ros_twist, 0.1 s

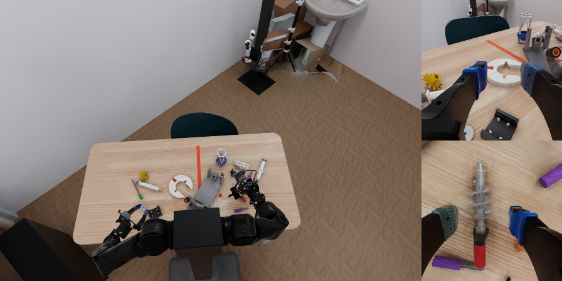R 276 -213 53, 31 12 -95, 39 -92 1, 54. L 177 263 175, 77 -63 -1, -63 -77 0, 37. Camera -162 -38 1334, 50 -3 -86, -8 -100 -1

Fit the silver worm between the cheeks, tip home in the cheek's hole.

right_twist: {linear: {x: 0.002, y: 0.023, z: -0.024}, angular: {x: 0.03, y: 0.01, z: 0.00}}
right_gripper: {position: 0.055}
left_twist: {linear: {x: 0.000, y: 0.000, z: 0.000}, angular: {x: 0.00, y: 0.00, z: 0.00}}
left_gripper: {position: 0.038}
